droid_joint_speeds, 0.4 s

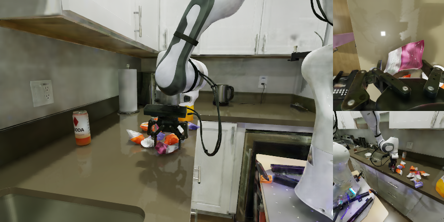R joints 23 15 -29 -143 17 156 62, 464 -68 22, 0 0 -100, 99 16 0, 88. Camera 237 527 307, 36 -91 -22, -93 -37 2

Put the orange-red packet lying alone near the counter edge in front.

[0.08, -0.14, -0.11, -0.02, -0.16, -0.10, 0.12, 0.00]
